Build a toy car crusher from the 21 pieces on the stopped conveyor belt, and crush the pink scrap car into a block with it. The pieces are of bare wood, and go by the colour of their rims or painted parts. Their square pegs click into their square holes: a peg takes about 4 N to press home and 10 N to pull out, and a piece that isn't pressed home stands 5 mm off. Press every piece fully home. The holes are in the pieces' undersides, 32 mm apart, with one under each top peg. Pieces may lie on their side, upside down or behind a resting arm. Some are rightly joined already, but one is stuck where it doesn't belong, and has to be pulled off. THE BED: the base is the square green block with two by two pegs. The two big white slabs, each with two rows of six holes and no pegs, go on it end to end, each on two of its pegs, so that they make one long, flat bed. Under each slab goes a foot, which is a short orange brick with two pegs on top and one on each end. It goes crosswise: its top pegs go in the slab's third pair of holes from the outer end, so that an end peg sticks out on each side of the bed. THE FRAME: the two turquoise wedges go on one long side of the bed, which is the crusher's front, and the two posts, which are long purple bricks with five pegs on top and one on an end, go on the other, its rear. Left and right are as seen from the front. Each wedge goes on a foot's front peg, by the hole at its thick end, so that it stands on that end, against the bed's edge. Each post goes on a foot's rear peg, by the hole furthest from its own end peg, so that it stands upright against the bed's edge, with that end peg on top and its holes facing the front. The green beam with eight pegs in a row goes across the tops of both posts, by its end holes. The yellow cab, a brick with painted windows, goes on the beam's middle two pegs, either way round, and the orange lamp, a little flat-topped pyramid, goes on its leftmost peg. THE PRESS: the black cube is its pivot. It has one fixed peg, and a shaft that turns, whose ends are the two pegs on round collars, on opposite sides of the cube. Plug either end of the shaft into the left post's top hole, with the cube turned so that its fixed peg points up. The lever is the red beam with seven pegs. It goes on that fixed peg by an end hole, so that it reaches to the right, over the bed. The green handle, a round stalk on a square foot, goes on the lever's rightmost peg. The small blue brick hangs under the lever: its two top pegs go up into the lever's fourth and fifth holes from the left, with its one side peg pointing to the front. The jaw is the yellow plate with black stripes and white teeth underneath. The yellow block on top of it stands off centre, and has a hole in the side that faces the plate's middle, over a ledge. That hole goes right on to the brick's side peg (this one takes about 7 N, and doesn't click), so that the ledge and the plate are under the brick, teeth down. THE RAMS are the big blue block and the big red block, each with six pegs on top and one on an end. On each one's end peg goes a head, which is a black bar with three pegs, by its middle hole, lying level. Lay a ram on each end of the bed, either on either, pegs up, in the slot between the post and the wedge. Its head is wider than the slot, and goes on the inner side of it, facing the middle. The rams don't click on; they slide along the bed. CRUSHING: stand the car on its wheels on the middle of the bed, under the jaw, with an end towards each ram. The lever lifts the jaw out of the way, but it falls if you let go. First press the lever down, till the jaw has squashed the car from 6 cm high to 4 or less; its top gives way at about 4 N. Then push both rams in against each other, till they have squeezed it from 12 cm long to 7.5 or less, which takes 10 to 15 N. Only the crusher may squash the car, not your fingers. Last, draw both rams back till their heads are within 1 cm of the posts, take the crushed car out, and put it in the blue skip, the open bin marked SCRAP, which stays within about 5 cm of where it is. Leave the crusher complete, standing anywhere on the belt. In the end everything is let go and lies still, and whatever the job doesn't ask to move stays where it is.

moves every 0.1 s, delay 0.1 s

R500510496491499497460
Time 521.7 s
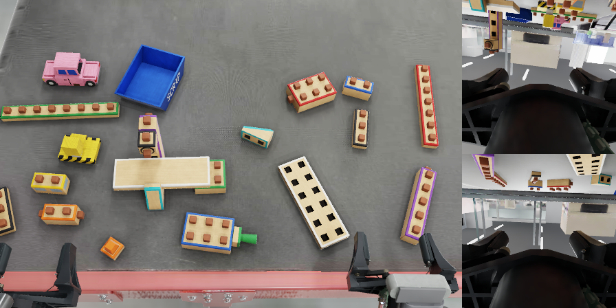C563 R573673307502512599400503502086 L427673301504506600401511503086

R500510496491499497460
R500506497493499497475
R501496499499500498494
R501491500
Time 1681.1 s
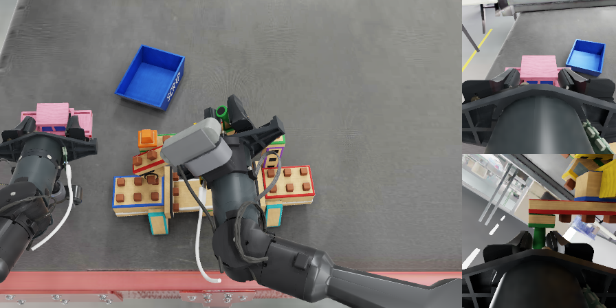C563 R501634343490517598418554482018 L429666352487544589599510510052

R493495498501496502500 L501497480501498498500
R493495498501496502500 L501499480
R493495498501496502500 L501500480500498498500
R494496499501496502500 L501501480500498497500
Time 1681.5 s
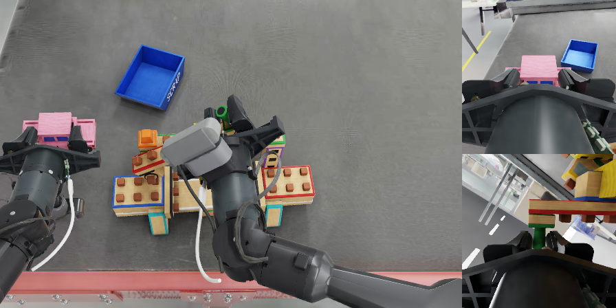C563 R501634343489517598418554481018 L431665347488543589599509509052

R495496499501497501500 L502502480
R497498499 L502504480500499498500
R498499499 L502505480
L502505480500499498500
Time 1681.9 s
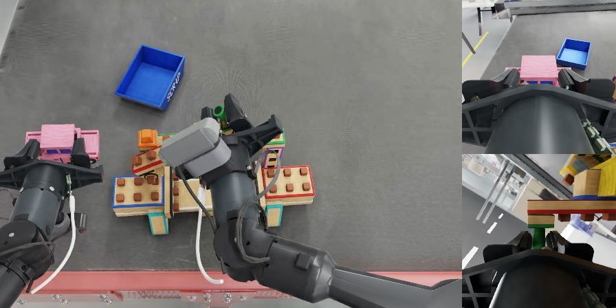C563 R500634343487517598418554480018 L434664340491542590600507507052

L502505480500499498500
L502507480499499498500
L503508481499500498500
L504509481499500498500
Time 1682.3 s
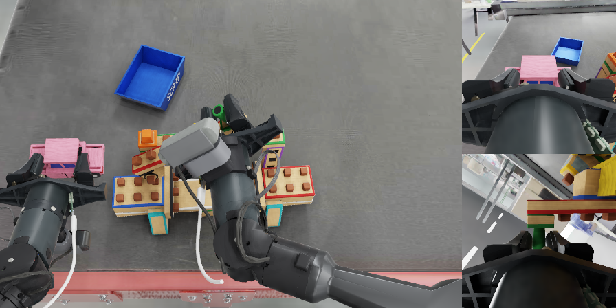C563 R500633343487516598418554480018 L437664334494541591600505504052

L505509481499501498500
L507510480498502498500
L509511479498503498500
L517513477497506498500
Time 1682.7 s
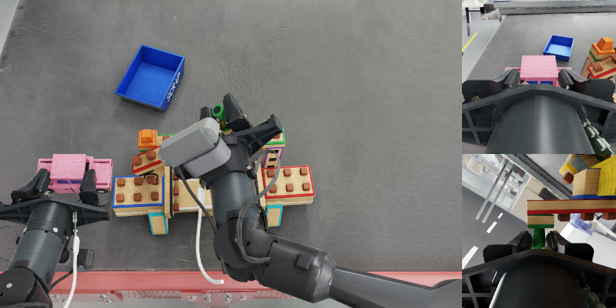C563 R499633343486516598418553479018 L441665326501540592600502498052

L524513475496508499500
L520512481496506500500
L522511483496506500500
L526510483497507501500
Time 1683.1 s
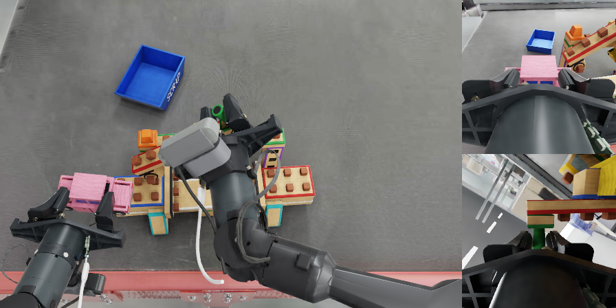C563 R499633343486516598418553479018 L449667319512541590599499488052

L532509481497509502500
L521508488497506502500
L523507490497504503500
L529505490498504503500
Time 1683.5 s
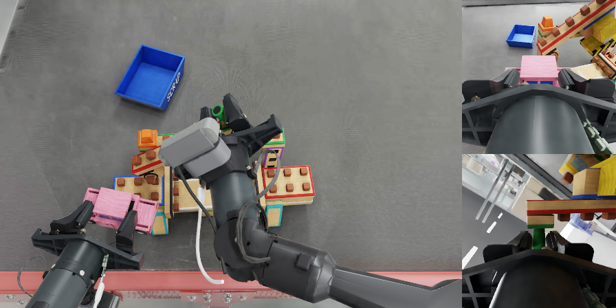C563 R499633343486516598418553479018 L459668312523543587597496476052

L524503493499503503500
L520504498499501504500
L519503501500499505500
L519504503500498505500
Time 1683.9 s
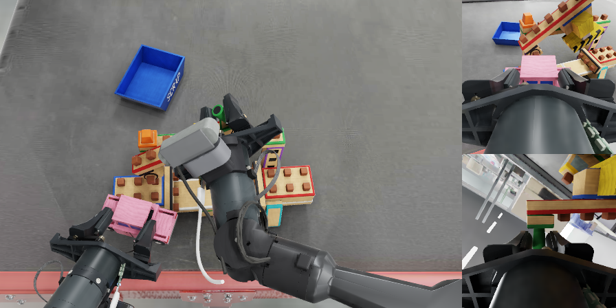C563 R499633343486516598418553479018 L468667309528545585596495471052

L518504504500497504500
L517504506501497504500
L516503507502496504500
L515503508502496504500
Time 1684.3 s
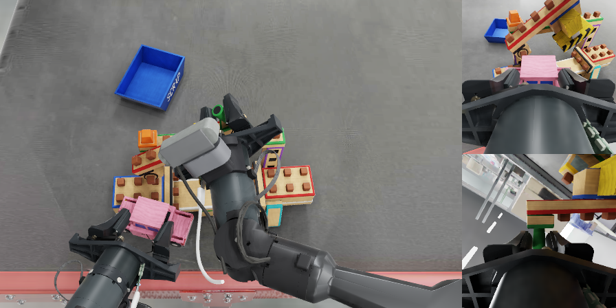C563 R499633343486516598418553479018 L474668309528548583596495471052

L514502509502496505500
L514502509503496504500
L513502509503496504500
L513502509503495504500
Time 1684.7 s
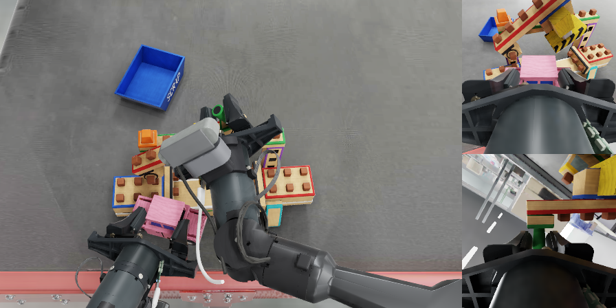C563 R499633343486516598418553479018 L480669310526549583596496472052

L513502509503495504500
L512502509503495504500
L511502509504495504500
L511501509504495504500
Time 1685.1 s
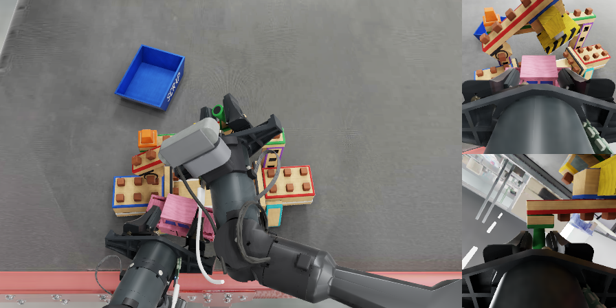C563 R499633343486516598418553479018 L486670311524550583597496474052

L511501509504495504500
L511501509504495503500
L509501509504495503500
L505500509504495503500
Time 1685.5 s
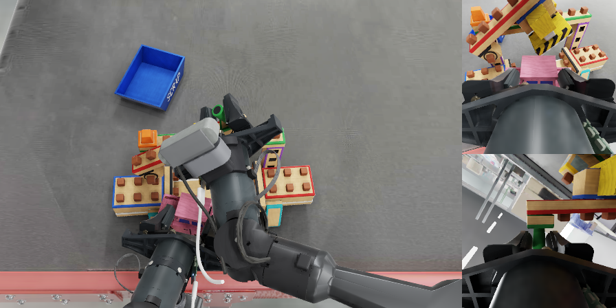C563 R499633343486516598418553479018 L492672312522551583597497476052

L503500508504495503500
L502499508504495503500
L502499508504496503500
L501499508504496503500
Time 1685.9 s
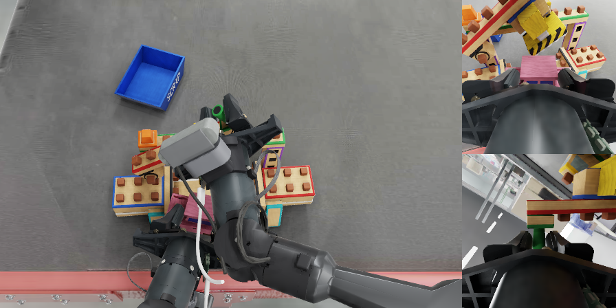C563 R499633343486516598418553479018 L495672313521551583597498477052

L500499508504495503500
L501499508504495502500
L500499508504495502500
L497498507504496502500
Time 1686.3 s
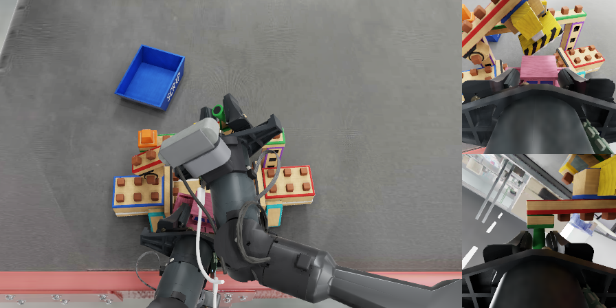C563 R499633343486516598418553479018 L497673314520551583597498478052

L495497507504496503500
L494497507504496503500
L493497506504496503500
L493497506504496503500
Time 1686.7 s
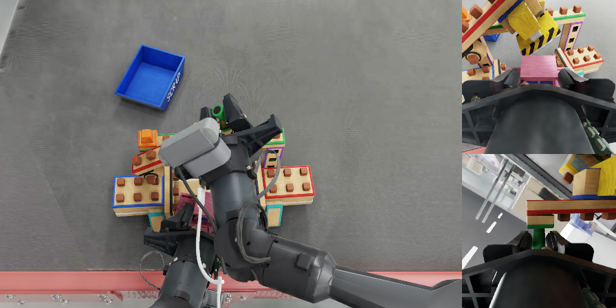C563 R499633343486516598418553479018 L498673314520551583598498478052

L492497506504496503500
L493497506504496503500
L493497506504496503500
L493497506504497503500
L492498506504497503500
L492498506504496503500
L492498506504497503500
L492498506504497503500
L494501507503496502500
L495504509502496501500
L497511513501494501500
L499517517500493501500
L499519520500491502500
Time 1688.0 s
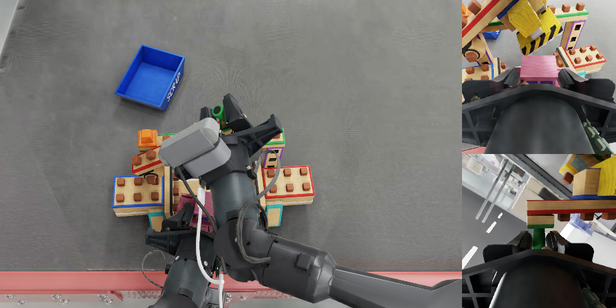C563 R499633343486516598418553479018 L498676315518553583598497481052

L499517522501490501500
L497511524505488501500
L495506525508487500500
L493500521508489501500
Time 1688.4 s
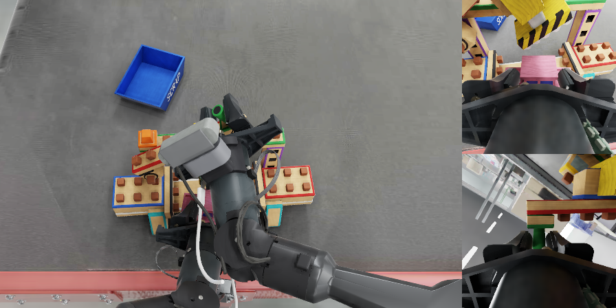C563 R499633343486516598418553479018 L500683320512555583599496489052

L489495521510489501500
L487492520510489501500
L487491520511489501500
L487490516509491502500
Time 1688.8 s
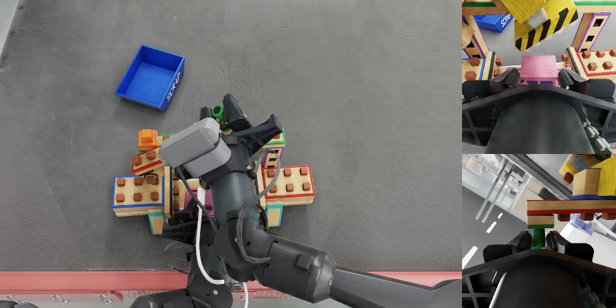C563 R499633343486516598418553479018 L500685325506551586600496495052

L487489515509491502500
L486488516509491502500
L486488516509491502500
L486488516509492502500
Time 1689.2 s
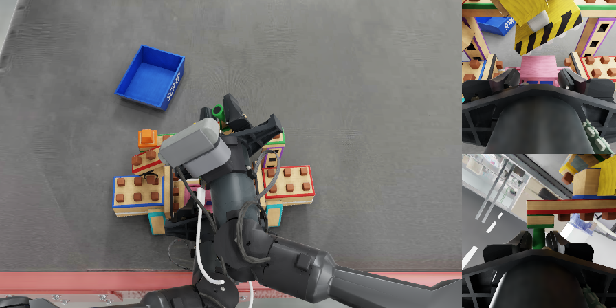C563 R499633343486516598418553479018 L500685327503549587600496499052

L486488515509492502500
L486488513508493502500
L486487511507493502500
L486487509507494502500
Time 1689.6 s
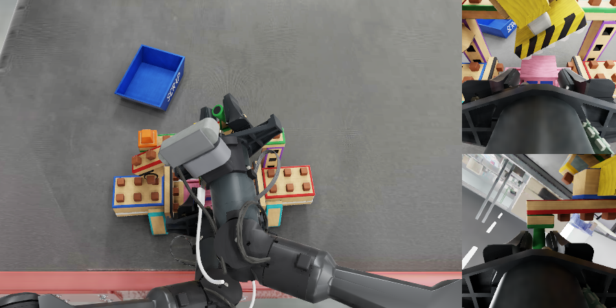C563 R499633343486516598418553479018 L500686329500547588600496501052

L486487508507494502500
L486487508507494502500
L486487508507494502500
L486487508507494502500
L486487508507494502500
L486487508507495502500
L488489506506495502500
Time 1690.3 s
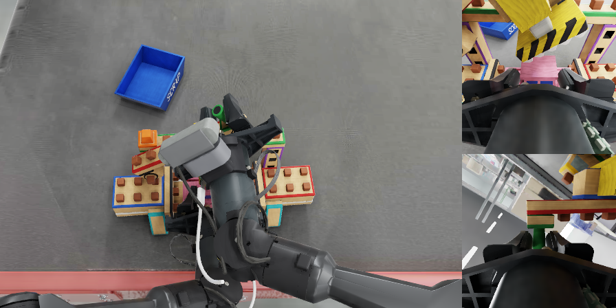C563 R499633343486516598418553479018 L499685330499546589600497503052

L491493504504497501500
L492494503503497501500
L493495502503497501500
L493495502503497502500
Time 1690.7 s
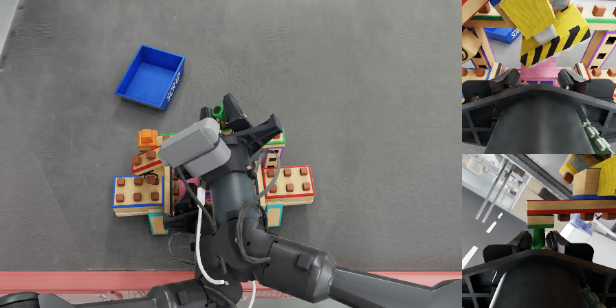C563 R499633343486516598418553479018 L498684331498544590600497504052

L493495502503498502500
L493495502502498501500
L493496502502498501500
L493496502502498502500
L493496502502498502500
L493496502502498502500
L493495502502498501500
L493496502502498502500
L494496502502498502500
L494496501502498501500
L494496501502498501500
L495496501502498501500
L495496501502498501500
L495496501
L495496501
L495496501
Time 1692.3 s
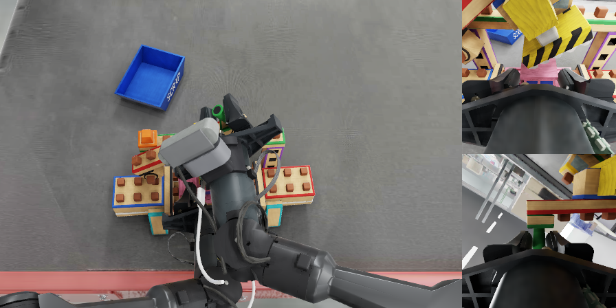C563 R499633343486516598418553479018 L497683331497543590600497505052

L496497501
L497498501
L499498500
hold
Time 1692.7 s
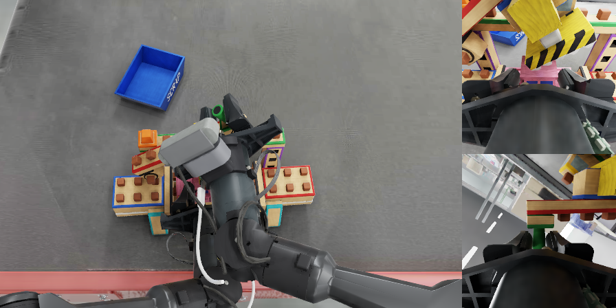C563 R499633343486516598418553479018 L497683331495542590600498507052

hold
L502499502499501499500
L504499503498502498500
L506499503498502498500
L509499503498502498500
L509502502
L507506501
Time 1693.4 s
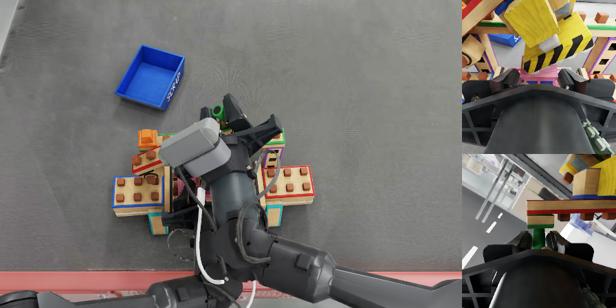C563 R499633343486516598418553479018 L498682333496543590600496506052

L504511500
L504512500
L503511500
L502511500
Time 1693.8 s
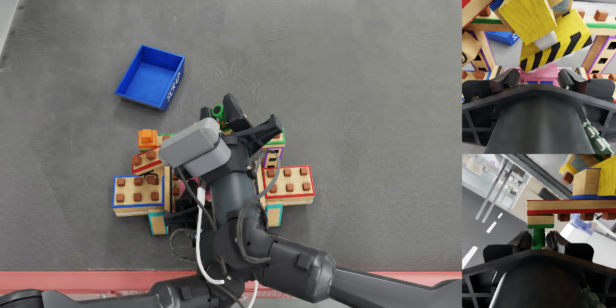C563 R499633343486516598418553479018 L498683333496543590600496506052

L502509500
L502507500
L502506500
L502505500
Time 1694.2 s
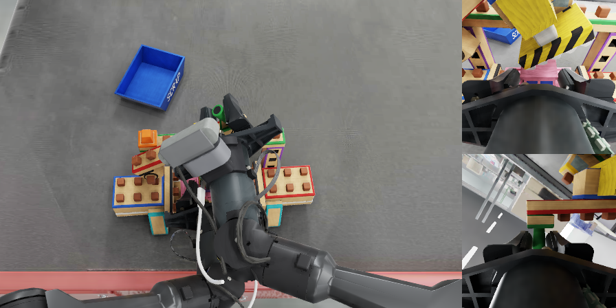C563 R499633343486516598418553479018 L498684333496543590600496506052

L502505500
L501505499
L501504499
L501504500
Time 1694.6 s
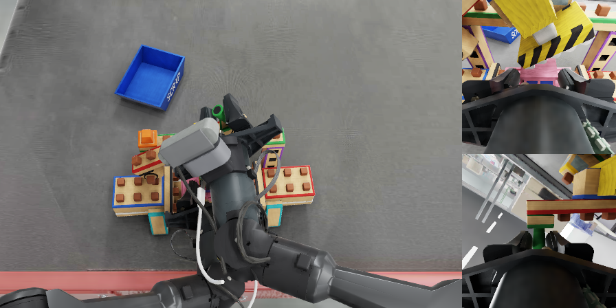C563 R499633343486516598418553479018 L499685333497544590600496506052

L501503500
L501503500
L501503500
L501503499
L501503499
L501503500
L501502500
L501502500
L500502499
hold
L501502500
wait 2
L501503500
L501505499
L501506499
L500507499
L500506499
